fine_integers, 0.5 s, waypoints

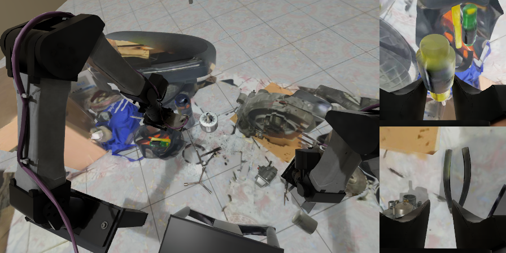R 329 -258 71, 53 -13 -84, -35 -93 -8, 33. L 370 323 217, 11 5 -99, -99 7 -10, 34. Camera 83 -15 821, 43 27 -86, 29 -94 -15
32866,-25806,7090,29259,-5716,8920,3336,37047,32287,21724,-20689,22146,-584,3397

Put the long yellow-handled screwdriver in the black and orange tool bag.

30885,-28024,5674,28507,-5706,8289,3320,36960,33895,21173,-18827,23101,-652,0
